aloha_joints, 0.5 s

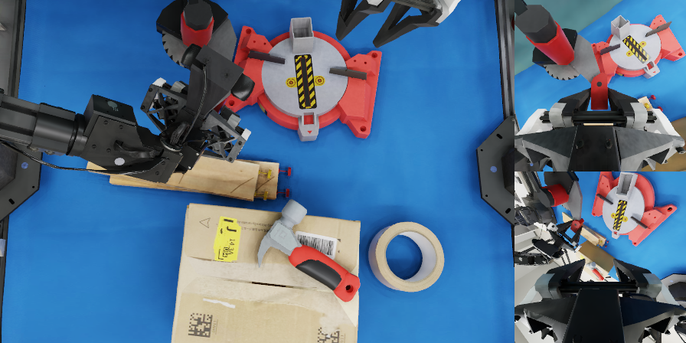R joints -43 -8 17 37 74 32, 130 -130 251, -36 46 -81, 17 -82 -54, 62. L joints -6 10 27 47 56 -92, 85 78 113, 63 -18 -75, -47 -87 -18, 32. Camera -178 7 784, 23 0 -97, 2 -100 1
[-0.107, 0.170, 0.464, 0.822, 0.976, -1.601, 0.47, -0.753, -0.140, 0.300, 0.653, 1.295, 0.557, 0.92]

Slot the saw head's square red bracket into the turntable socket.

[-0.088, 0.274, 0.251, 0.788, 0.901, -1.253, 0.22, -0.621, -0.061, 0.058, 0.310, 1.287, 1.093, 0.93]
